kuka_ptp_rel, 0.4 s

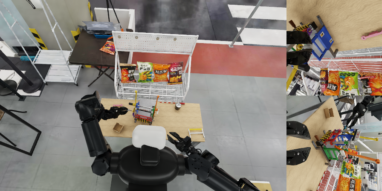R joints -98 -123 153 -143 -33 -3 2, 267 -185 191, 69 59 -42, 65 -76 0, 22. L joints 54 160 -6 -107 -139 31 -38, 475 162 174, 48 -62 -62, 70 -16 70, 12. Camera -125 42 1408, 52 -1 -85, 2 -100 3

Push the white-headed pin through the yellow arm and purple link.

R: GRIP(22.4)
L: PTP_REL {A1 -0.28, A2 0.15, A3 -0.06, A4 -0.70, A5 0.44, A6 -0.40, A7 -0.22}
L: GRIP(0.0)
